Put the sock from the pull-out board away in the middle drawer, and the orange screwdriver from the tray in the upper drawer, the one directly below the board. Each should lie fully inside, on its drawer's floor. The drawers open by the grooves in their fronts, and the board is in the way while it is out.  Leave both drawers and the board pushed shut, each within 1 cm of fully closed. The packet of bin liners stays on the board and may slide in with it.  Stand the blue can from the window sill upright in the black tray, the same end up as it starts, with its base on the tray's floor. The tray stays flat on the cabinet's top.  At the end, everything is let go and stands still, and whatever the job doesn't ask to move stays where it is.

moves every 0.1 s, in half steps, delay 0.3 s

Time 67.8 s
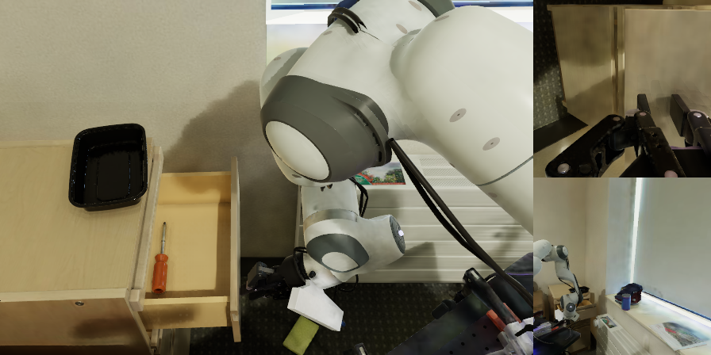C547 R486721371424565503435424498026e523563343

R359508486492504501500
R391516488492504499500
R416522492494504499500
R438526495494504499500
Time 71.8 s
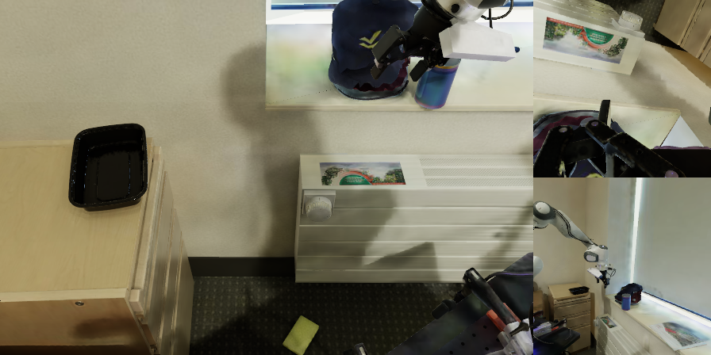C547 R562627435467593515410473467089e565505326

R666502639516500462500
R627552627511500465500
R584594617506500471500
R541608595503498478500
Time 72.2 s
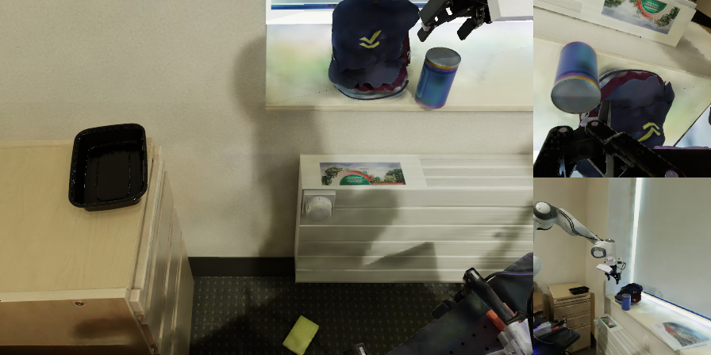C547 R586619451477594527407487467089e565508332

R519606579503498482500
R509572562502498486500
R507538549503498490500
R508512542505498493500
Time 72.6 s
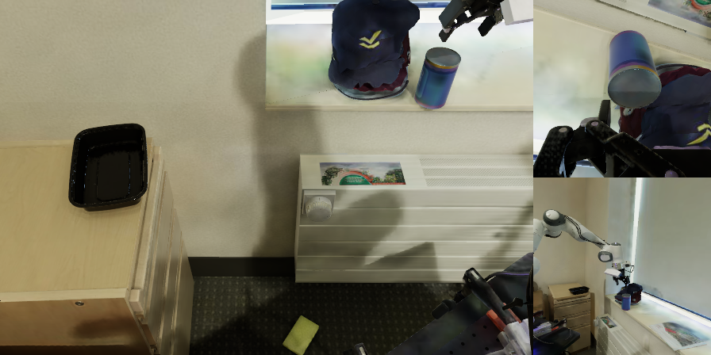C547 R595631461485595528406495467089e561517343

R507500537507498495500
R506498531505498497500
R506500529505498497500
R504502527505498497500
